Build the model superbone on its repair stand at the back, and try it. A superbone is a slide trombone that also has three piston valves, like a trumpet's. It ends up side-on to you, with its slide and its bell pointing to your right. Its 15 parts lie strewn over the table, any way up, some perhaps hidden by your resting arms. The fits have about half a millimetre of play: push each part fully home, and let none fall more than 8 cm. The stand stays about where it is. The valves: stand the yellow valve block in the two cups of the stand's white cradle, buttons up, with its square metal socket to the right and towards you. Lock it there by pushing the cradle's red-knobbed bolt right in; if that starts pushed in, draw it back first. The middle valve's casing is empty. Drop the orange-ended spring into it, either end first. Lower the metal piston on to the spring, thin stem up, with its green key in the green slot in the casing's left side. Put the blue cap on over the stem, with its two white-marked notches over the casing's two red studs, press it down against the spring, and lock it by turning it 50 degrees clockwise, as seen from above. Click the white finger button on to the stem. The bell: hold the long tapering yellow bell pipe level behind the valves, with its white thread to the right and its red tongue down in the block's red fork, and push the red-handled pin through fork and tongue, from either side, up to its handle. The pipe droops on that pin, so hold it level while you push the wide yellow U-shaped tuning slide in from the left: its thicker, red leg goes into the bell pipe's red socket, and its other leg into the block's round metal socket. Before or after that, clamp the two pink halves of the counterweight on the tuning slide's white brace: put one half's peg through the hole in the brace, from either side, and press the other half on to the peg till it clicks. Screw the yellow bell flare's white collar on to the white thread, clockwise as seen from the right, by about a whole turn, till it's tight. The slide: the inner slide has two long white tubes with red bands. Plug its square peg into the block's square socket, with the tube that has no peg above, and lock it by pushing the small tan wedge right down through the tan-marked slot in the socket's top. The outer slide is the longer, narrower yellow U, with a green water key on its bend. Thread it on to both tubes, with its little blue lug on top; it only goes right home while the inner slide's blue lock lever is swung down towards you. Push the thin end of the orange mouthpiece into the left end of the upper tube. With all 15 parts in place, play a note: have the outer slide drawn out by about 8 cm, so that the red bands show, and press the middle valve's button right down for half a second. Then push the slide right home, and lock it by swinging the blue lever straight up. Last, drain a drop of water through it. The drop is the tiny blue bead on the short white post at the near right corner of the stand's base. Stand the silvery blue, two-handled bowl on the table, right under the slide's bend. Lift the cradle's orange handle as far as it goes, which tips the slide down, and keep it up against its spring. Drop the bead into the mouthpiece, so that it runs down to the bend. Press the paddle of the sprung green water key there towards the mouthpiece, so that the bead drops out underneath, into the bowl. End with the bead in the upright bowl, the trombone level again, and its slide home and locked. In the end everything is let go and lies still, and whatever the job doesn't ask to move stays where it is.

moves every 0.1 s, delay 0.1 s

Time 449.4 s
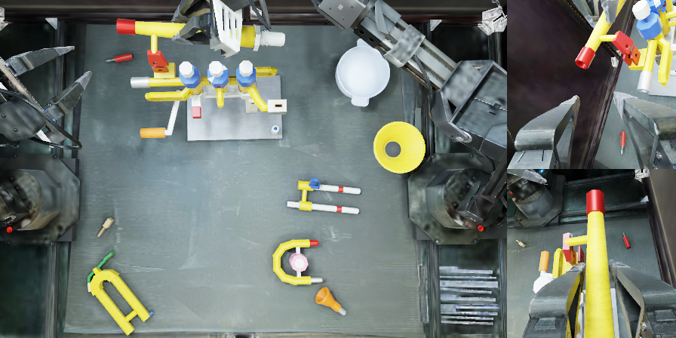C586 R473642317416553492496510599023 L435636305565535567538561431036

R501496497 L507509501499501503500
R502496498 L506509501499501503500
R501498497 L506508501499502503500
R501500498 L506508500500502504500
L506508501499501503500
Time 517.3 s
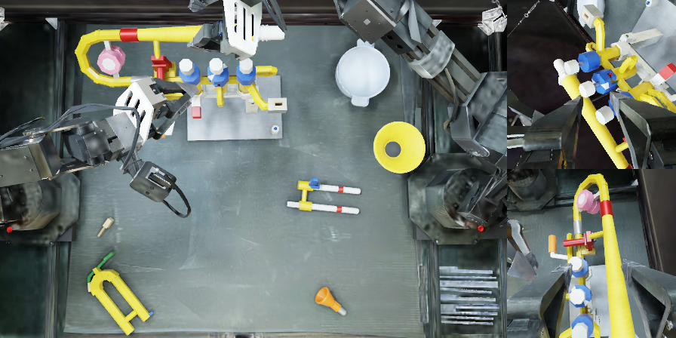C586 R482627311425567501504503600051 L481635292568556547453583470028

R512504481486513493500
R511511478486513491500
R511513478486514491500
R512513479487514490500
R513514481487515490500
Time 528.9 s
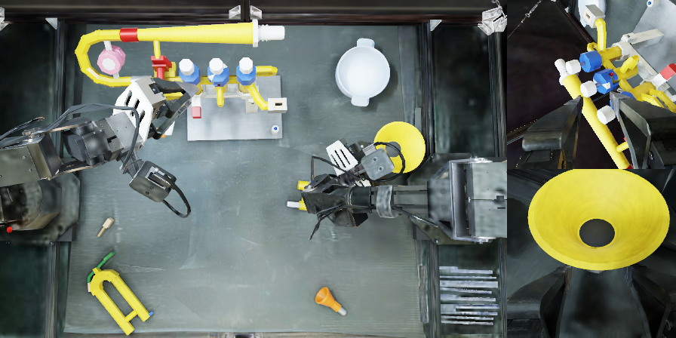C586 R575704272579547540549493413051 L481635292569555547454583470029

R512506506
R511505505
R509505504
R508505504
R508504504
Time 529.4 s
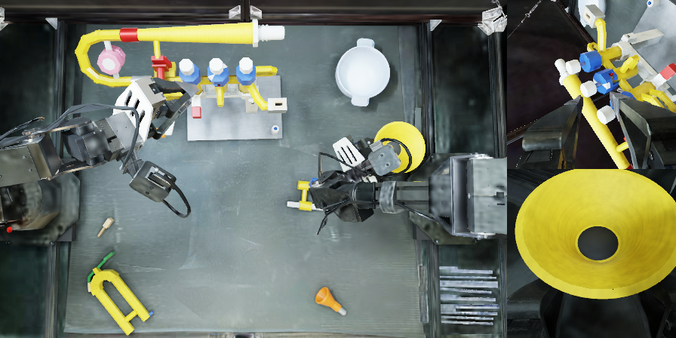C586 R579706274579547540549493413051 L481635292569555547454583470029

R508504504
R508504503
R507503503
R505502502
R504501501
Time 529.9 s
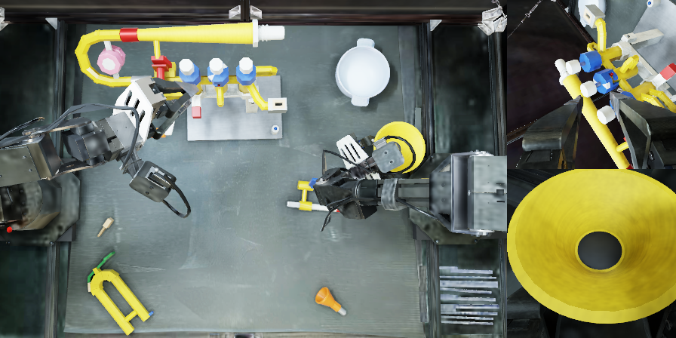C586 R581708276578547541549494413051 L481635292569555547454583470029

R503501500
R502501500
R502501500500501498460
R502501500500501499460
R502501500500501499460
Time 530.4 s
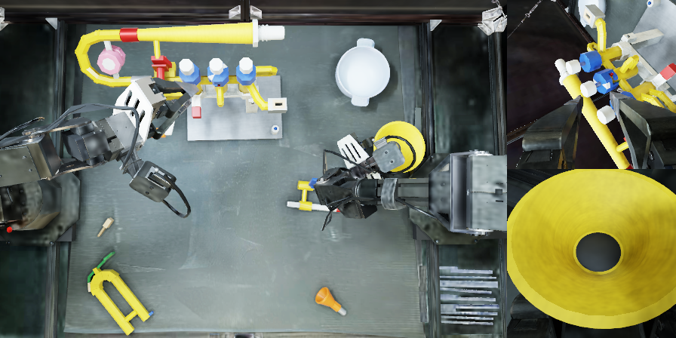C586 R582708276579546540549493413042 L481635292569555547454583470029

R502501500500501499460
R501501500500500499460
hold
hold
hold
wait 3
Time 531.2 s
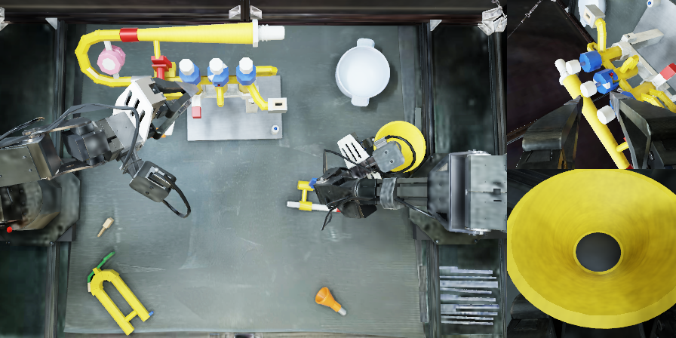C586 R582708276579545540548493413042 L481635292569555547454583470029

hold
R500490500
R499479500
R498472502500500502490
R496471502500500504490
R492473507500499508490
R487476511501498511490
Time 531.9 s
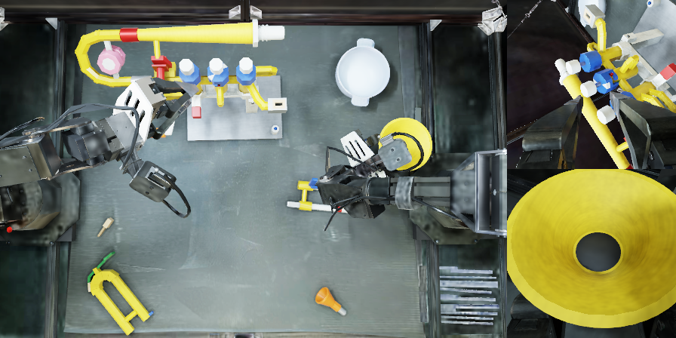C586 R581699277578548540548495413042 L481635292569555547454583470029

R481477517502498516490
R475476520502497520490
R471474522503496523490
R470473523503496524490
R470473523503496524490
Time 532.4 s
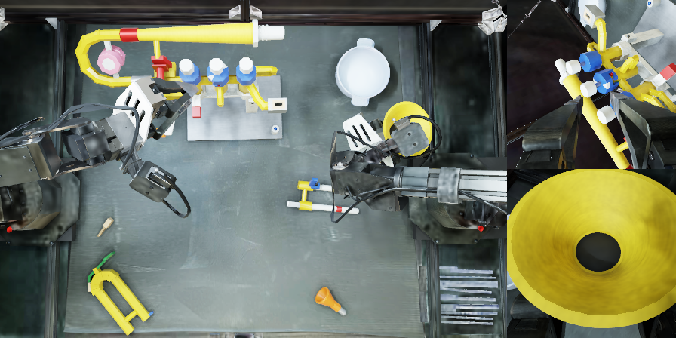C586 R574690283563564544550509414042 L481635292569555547454583470029

R469472524503496524490
R469472524503496524490
R468471524504495524490
R468470525504495524490
R468469524504495524490
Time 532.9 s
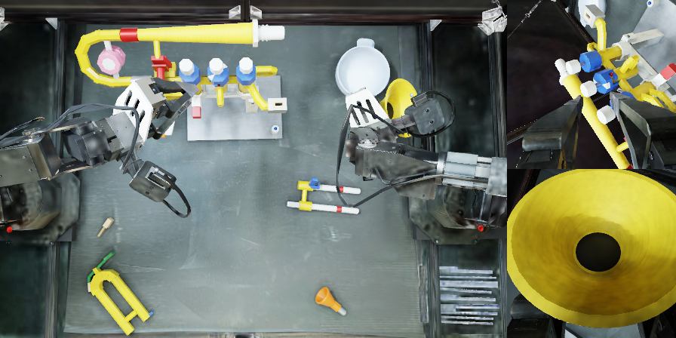C586 R562680293533581548547530417042 L481635292569555547454583470029

R469469525504496525490
R468468525504496525490
R468467525504495524490
R468466524505495524490
R468466524505495524490
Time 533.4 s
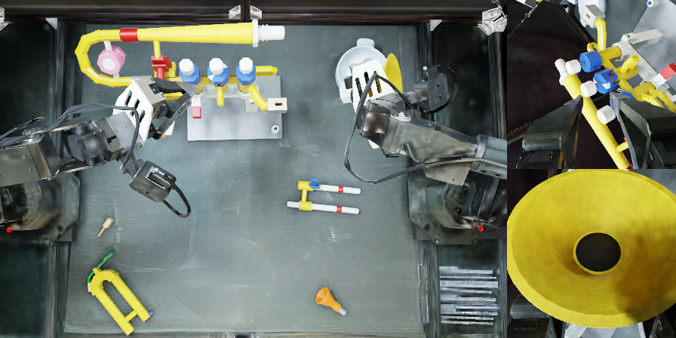C586 R553671301506586551538545419042 L481635292569555547454583470029

R468465524505495525490
R468464525505495525490
R468463525505495525490
R469463524505496524490
R470463523506496523490
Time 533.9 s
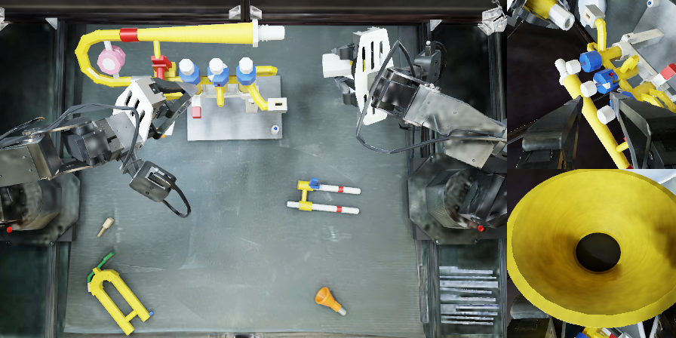C586 R540660311472580553521559422042 L481635292569555547454583470029

R473464520506496521490
R475467518505496519490
R478472515505497514490
R481477512504498511490
R485482507504498507490
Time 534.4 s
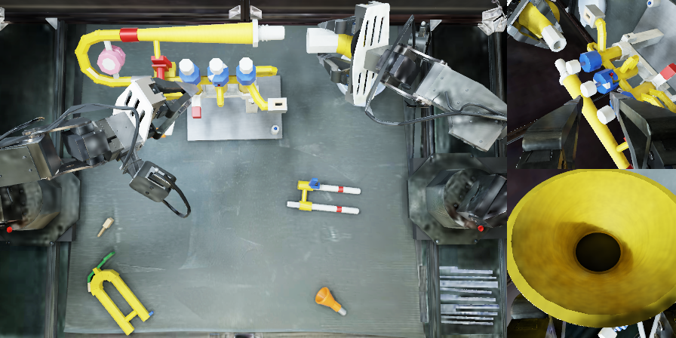C586 R533653317454570554509565424042 L481635292569555547454583470029

R486484505504498505490
R486485505503498503490
R485486503503498503490
R485486503503498503490
R485487501503498503490
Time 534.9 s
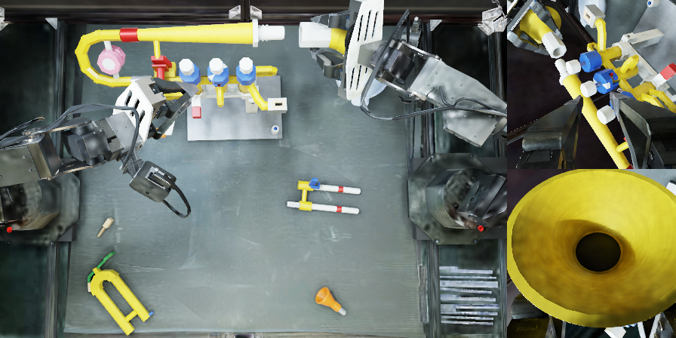C586 R530652319452569555507565425042 L481635292569555547454583470029

R485486500503498502490
R484486499503497502490
R487487499503498502490
R490487500503498502490
R491488499503498502490
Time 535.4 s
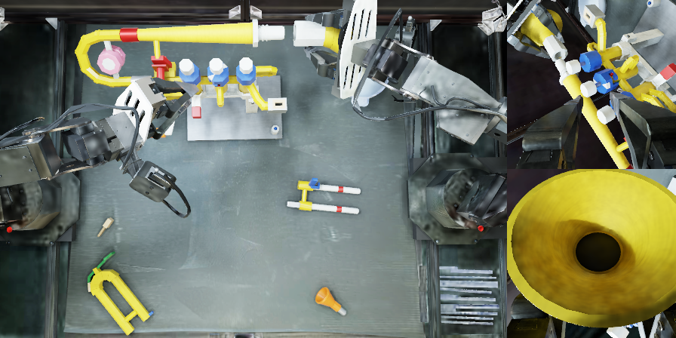C586 R528652319453569555507565425042 L481635292569555547454583470029

R491488499503497502490
R491487499503497503490
R491487499503497503490
R492487499503497502490
R492488500503498502490
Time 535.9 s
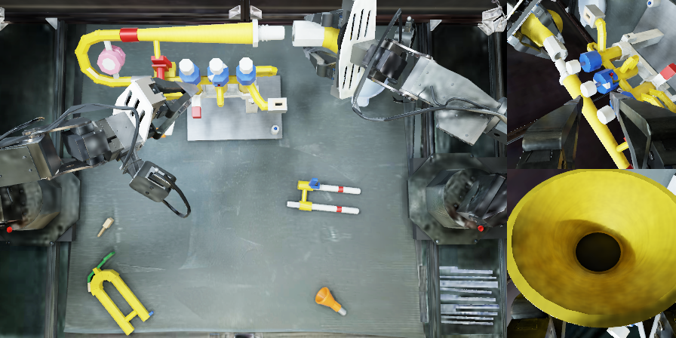C586 R527651319452568555507565424042 L481635292569555547454583470029

R493488500503498502490
R493488500503498502490
R492488499503498502490
R492488499503498502490
R492488499503497502490
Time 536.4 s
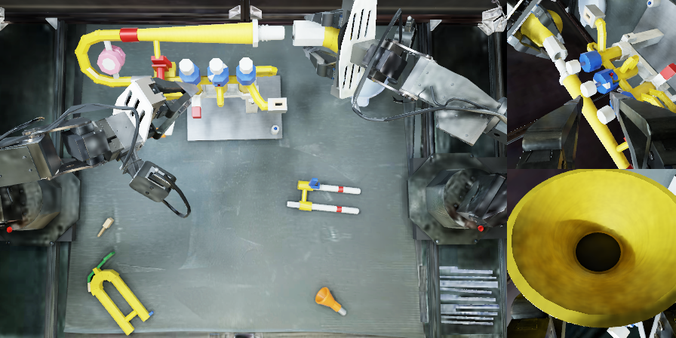C586 R528651319452568555507566425042 L481635292569555547454583470029

R492488499503497502490
R493488499503497502490
R493489499503498501490
R493489500503498502490
R493488499503497502490
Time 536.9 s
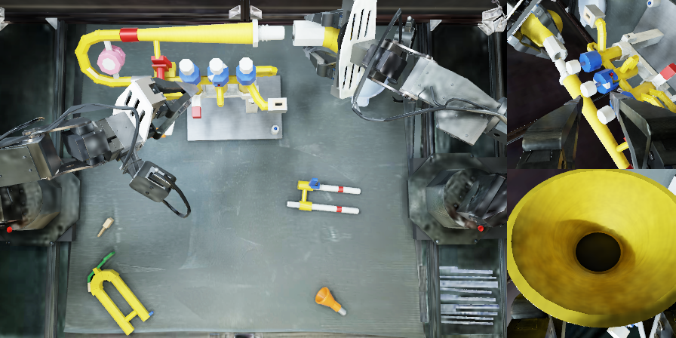C586 R528651319452568555507566425042 L481635292569555547454583470029

R492489499502497502490
R493488499503498502490
R493488500503498502490
R493488500503498502490
R493489499502498502490
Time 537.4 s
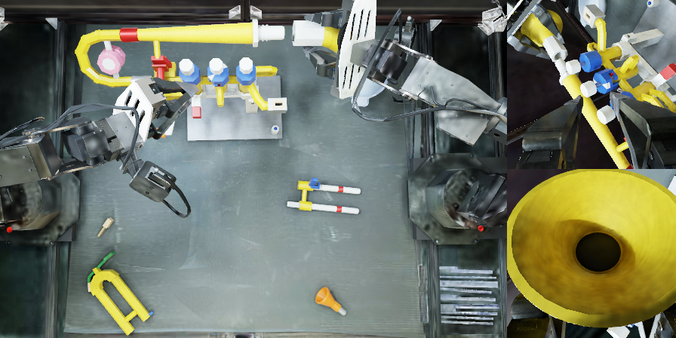C586 R527651319452568555507566425042 L481635292569555547454583470029

R493488499502498502490
R493488499503498502490
R493488500503497502490
R492487499503497502490
R493488500503498502490
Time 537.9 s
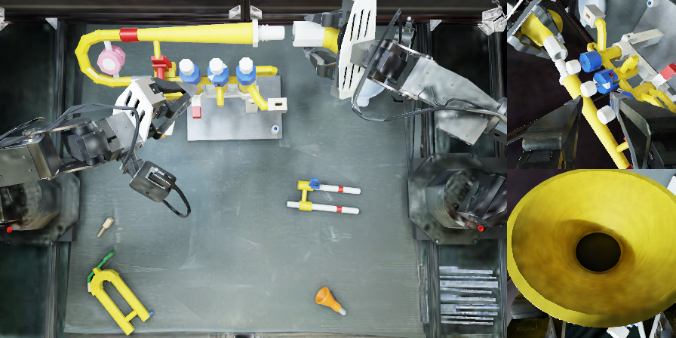C586 R527651319452569555507565424042 L481635292569555547454583470029

R493487500503498502490
R493487500503498502490
R493488500503498502490
R493489500503498502490
R492487500503498502490
R492488499503498502490
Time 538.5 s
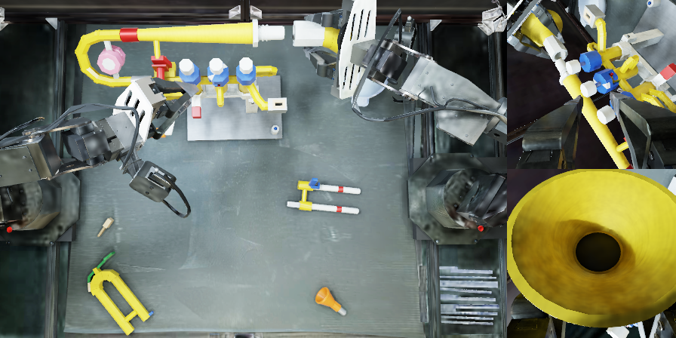C586 R528651319452568555507566425042 L481635292569555547454583470029

R490484498504497503490
R488481496505496503490
R485481496504496503490
R484481497504497503490
R485483498503497503490
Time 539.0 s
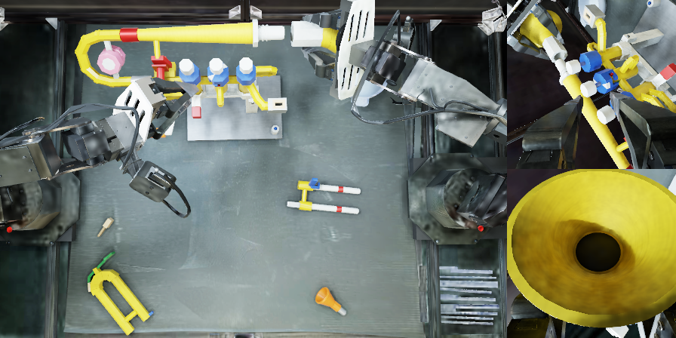C586 R526650318451567556507567426042 L481635292569555547454583470029

R486486499503497503490
R488487499503498502490
R489487499503498502490
R491486499503498502490
R491487499503497503490
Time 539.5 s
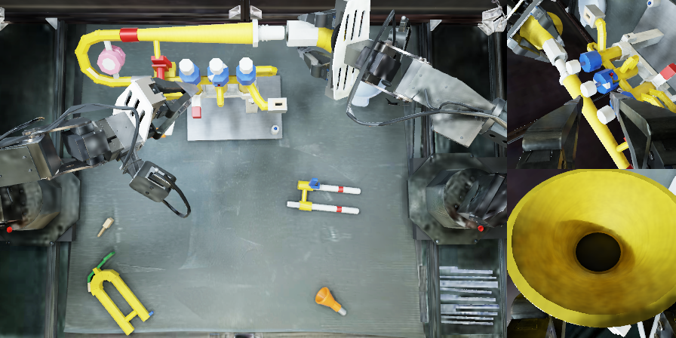C586 R525650318451567556508567426042 L481635292569555547454583470029

R492487499503497503490
R492487499503498502490
R493488499503498502490
R493489499503498502490
R492488499503497502490
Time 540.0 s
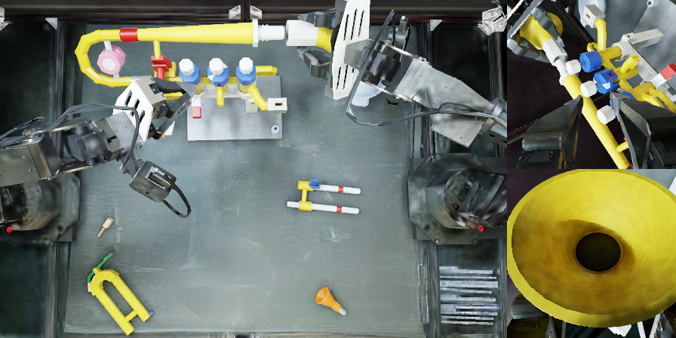C586 R524650318451567556507567426042 L481635292569555547454583470029

R492488498503497502490
R492487499503497502490
R492488499503498502490
R493487499503498502490
R492488499503497502490
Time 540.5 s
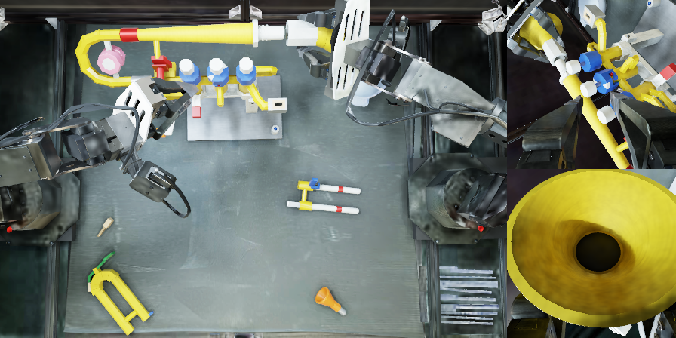C586 R524650318451567556507567426042 L481635292569555547454583470029

R492488498502497502490
R492487498503497502490
R493488499503498502490
R492487499503498502490
R492488499503498502490
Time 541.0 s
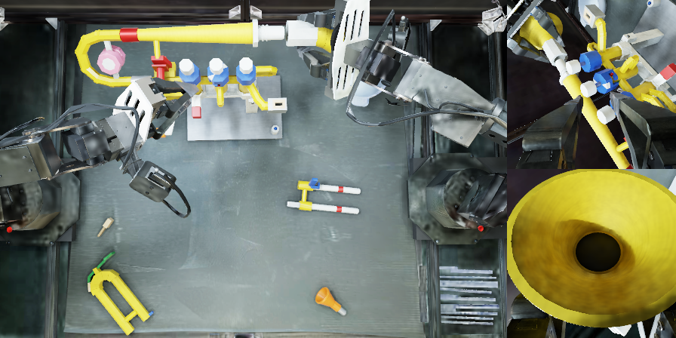C586 R524650318451567556507567426042 L481635292569555547454583470029

R492487499503497502490
R492488499503497502490
R492487499503497503490
R492488499503497502490
R493488499503498502490
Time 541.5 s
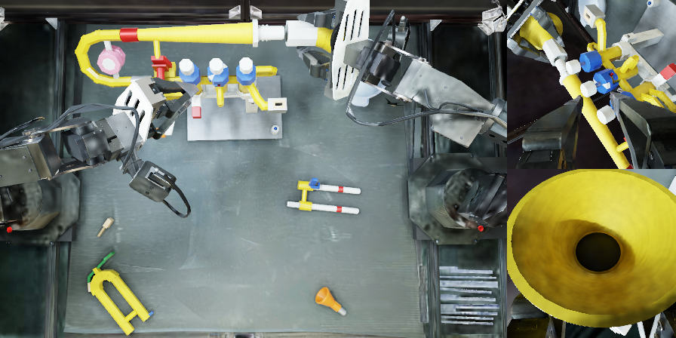C586 R524649318451567556507567426042 L481635292569555547454583470029

R493488499503498502490
R493488499503498502490
R493489498502497502490
R493489498502497502490
R493488499503498502490
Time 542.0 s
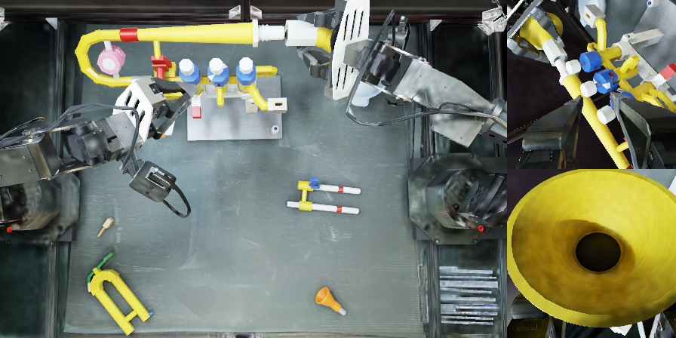C586 R524650318451567555507567426042 L481635292569555547454583470029

R493488500503498501490
R493488499503498502490
R493488499503498502490
R492488499503497502490
R492487499503497502490
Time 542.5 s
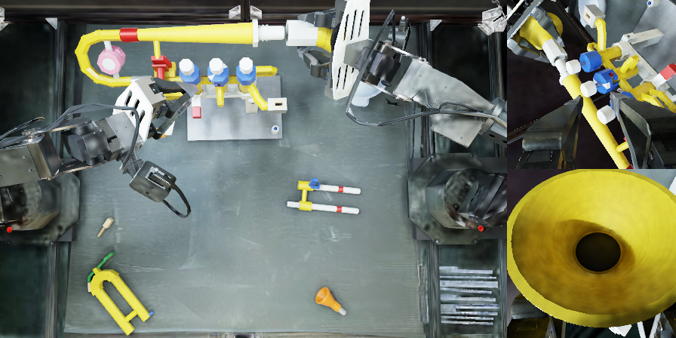C586 R524650318451567556507567426042 L481635292569555547454583470029

R492489499503497502490
R492487499503497502490
R493487499503498502490
R493488499503498502490
R493488499503498502490
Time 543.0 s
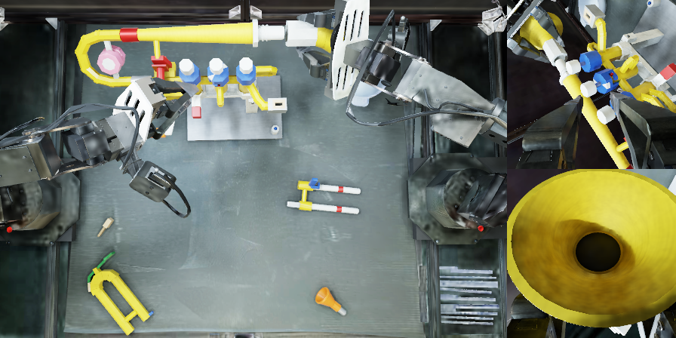C586 R524650318451567556507567426042 L481635292569555547454583470029

R492487499503497502490
R492487499503497502490
R493488499503498502490
R493487499503498502490
R493487499503498502490
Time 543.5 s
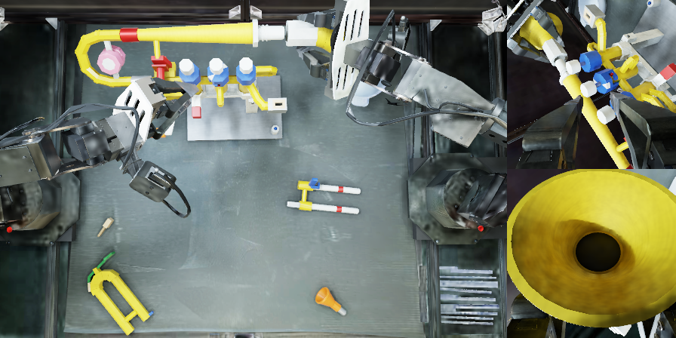C586 R524650318451567556507567426042 L481635292569555547454583470029

R492487499503497502490
R492489498502497502490
R494487498503497502490
R496485499504497502490
R495485500504497502490
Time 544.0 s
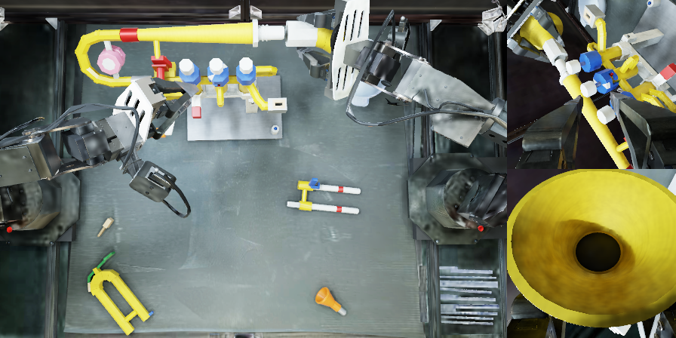C586 R524650318451567555508567426042 L481635292569555547454583470029

R494484499504498503490
R493484499504498503490
R491485499504498503490
R490485498503497503490
R491485498503497502490
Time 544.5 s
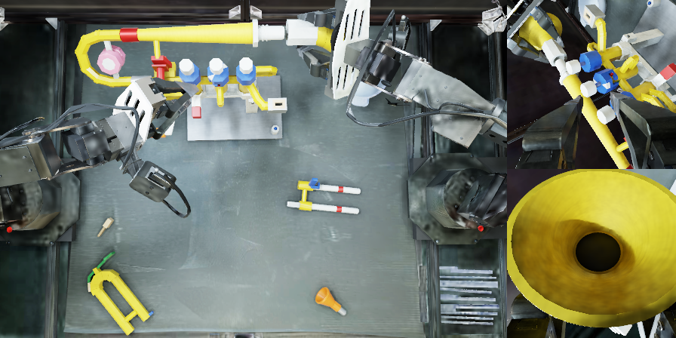C586 R524649318451567556507567426042 L481635292569555547454583470029

R491486498503497502490
R491486498503497502490
R492487499503497502490
R492486499504497502490
R492486498504497502490
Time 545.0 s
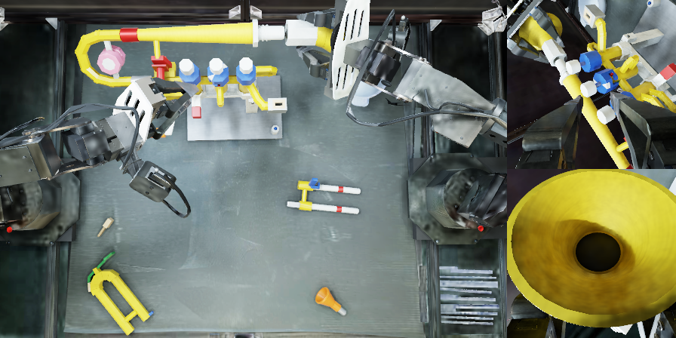C586 R524649318451567556507567426042 L481635292569555547454583470029

R491486498503497502490
R492487498503497502490
R491487498503497502490
R492487499503497502490
R491487498503497502490
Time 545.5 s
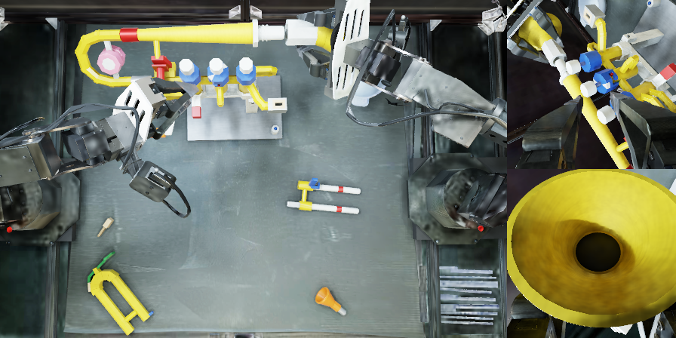C586 R524649318451567556507567426042 L481635292569555547454583470029

R492487498503497502490
R492486499503497502490
R492486499504497502490
R492487499503497502490
R492486499503498502490
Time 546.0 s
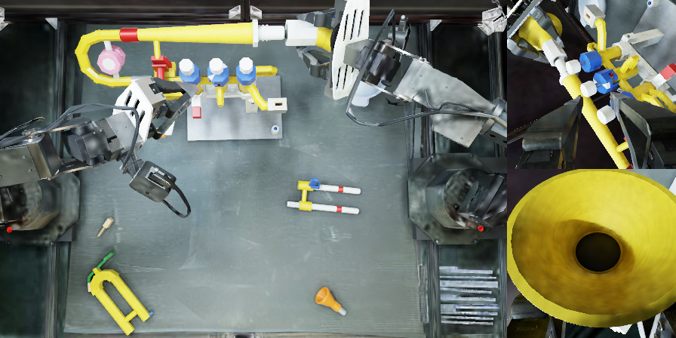C586 R524649318451567556508567426042 L481635292569555547454583470029

R492486499503498503490
R492487499503498503490
R492487499503497502490
R492487498503497502490
R492487499503498502490
R492487498503497502490
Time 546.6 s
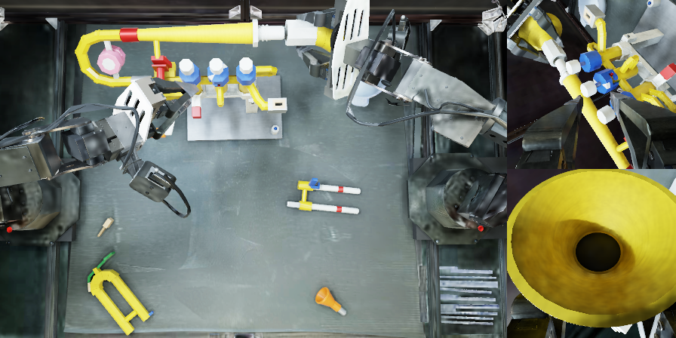C586 R524649318451566556507567427042 L481635292569555547454583470029

R492487499503497502490
R492487499503497502490
R492487499503498502490
R493487499504498502490
R492487499503497502490
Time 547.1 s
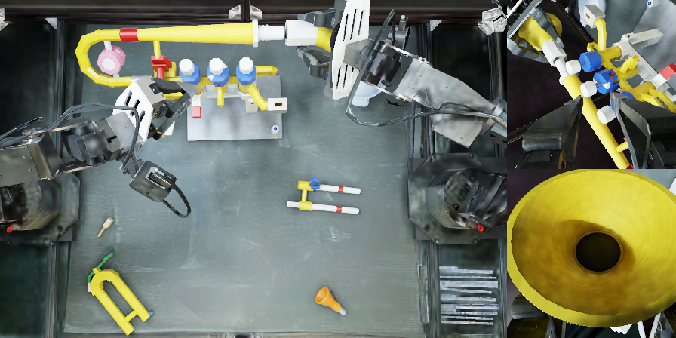C586 R524649318451567556507567427042 L481635292569555547454583470029

R492488498503497502490
R492487498503497502490
R492487499503497502490
R493487499503498502490
R493487499503498502490
R493487499503498502490
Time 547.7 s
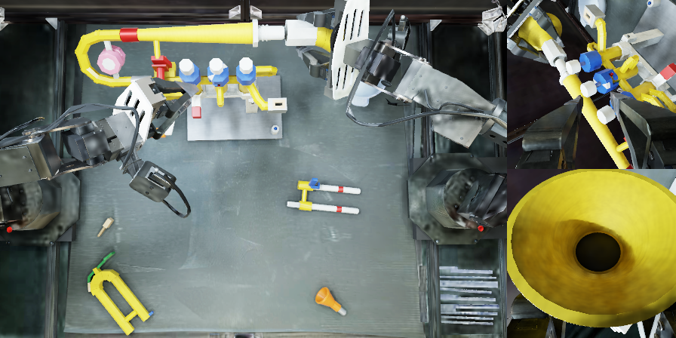C586 R524649318451567556508568427042 L481635292569555547454583470029

R492487499503498502490
R492487499503498503490
R492487498503497503490
R492487498503497503490
R490487498503498503490
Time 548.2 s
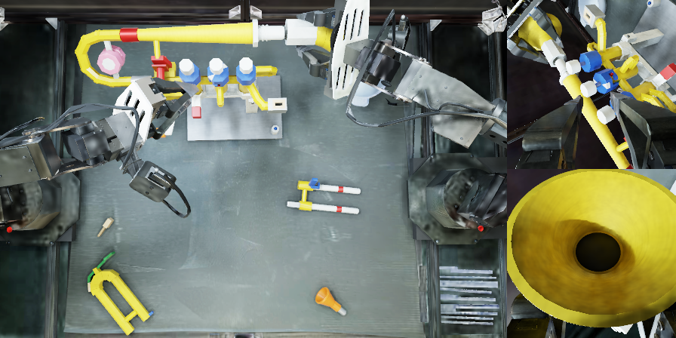C586 R524649318450566556507568427042 L481635292569555547454583470029

R488487498503498502490
R486489498503497502490
R484487498503497502490
R485486499503497502490
R485486498503498503490
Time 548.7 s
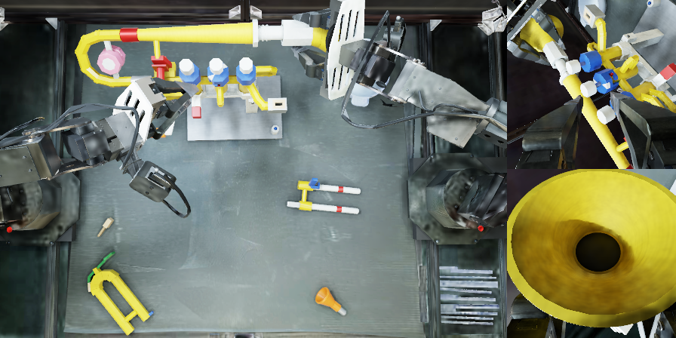C586 R522649318451566556507568427042 L481635292569555547454583470029

R485487498502498503490
R484487498503497502490
R484486499503497502490
R484486498503498502490
R485486499503498502490
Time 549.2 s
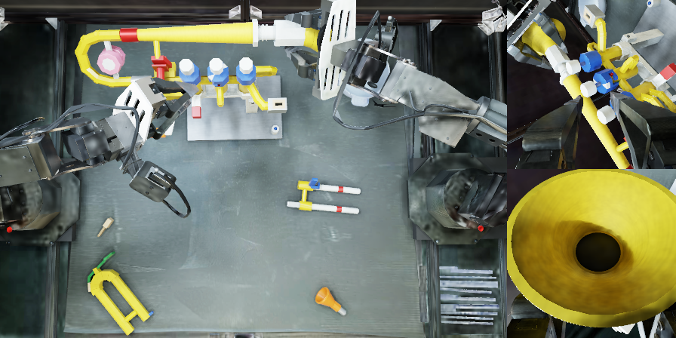C586 R518649318450566556507568427042 L481635292569555547454583470029

R485487498503497502490
R485486498502498503490
R485486499502498503490
R485486498503497503490
R485487498503498502490
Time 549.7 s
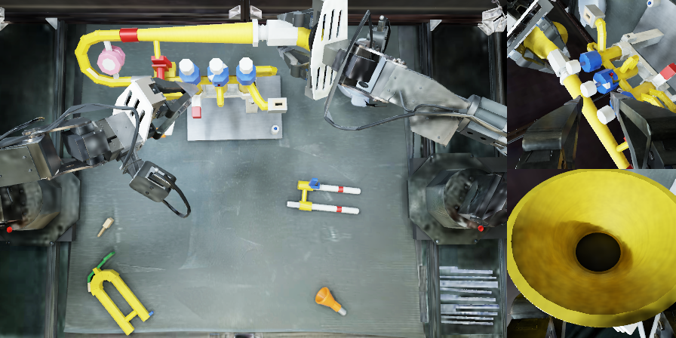C586 R516649318450566556507568427042 L481635292569555547454583470029

R484486497503498503490
R484486497503497502490
R484485497502497503490
R500500500500500500490
R500500500
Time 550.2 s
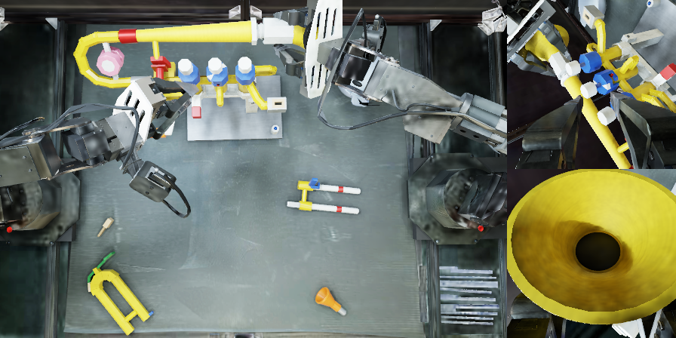C586 R514649319452567557506567426042 L481635292569555547454583470029

hold
R497496500
R497496499
R496496499496499500490
R496496498491499500490
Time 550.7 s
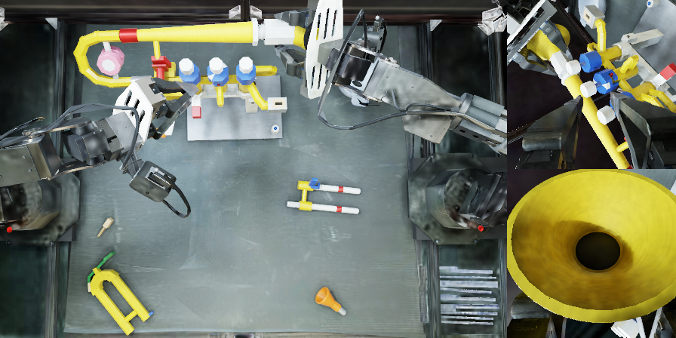C586 R515650319452568556506566425042 L481635292569555547454583470029

R495496497486498500490
R494496498482499501490
R493497497479499501490
R493497496478499501490
R494496496478498501490
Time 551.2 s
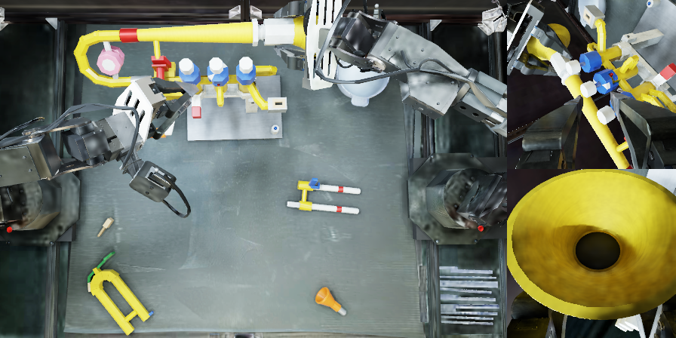C586 R515650319454581535507543410042 L481635292569555547454583470029

R493496496477498501490
R494495496477498501490
R494495496477498501490
R494495495478498501490
R494495495478498501490
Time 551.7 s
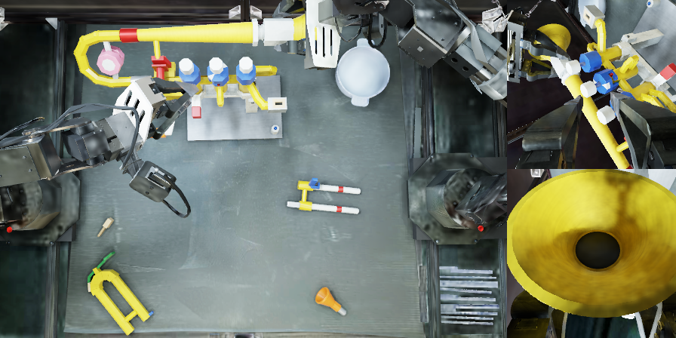C586 R515650319455589504508509401042 L481635292569555547454583470029

R494495495478498501490
R494495494477497501490
R494495494477498501490
R494494494477499501490
R494494494477498501490
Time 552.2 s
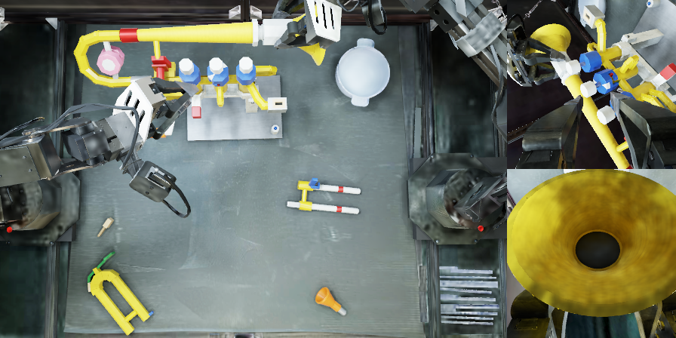C586 R514649319456586476509477403042 L481635292569555547454583470029

R494493494477498501490
R494494493477498501490
R494493493478499501490
R494493494478499501490
R494493494478498501490
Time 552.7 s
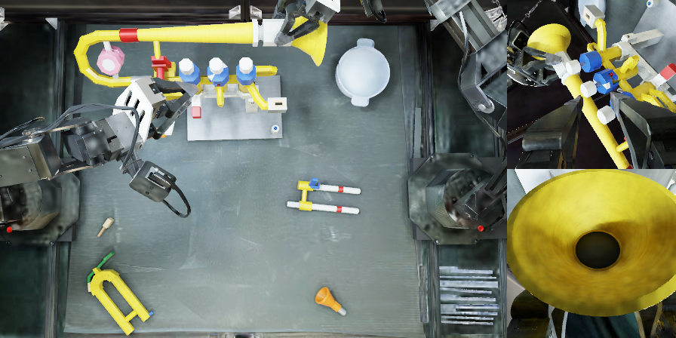C586 R514649319457573446509444417042 L481635292569555547454583470029

R494493495482498501490
R495493494486498501490
R495493494493499501490
R494493495
R495494495
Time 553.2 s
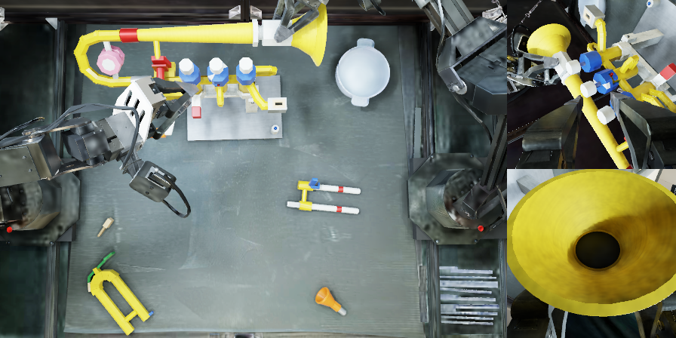C586 R514649319458558430509426433042 L481635292569555547454583470029

R495493495
R494493494
R495494495
R494494495
R495494495
R494493494
R495494496
R496495498
R495495497501499500514
R495495497501499500514
R495494497501499501512
R496490496502499502500
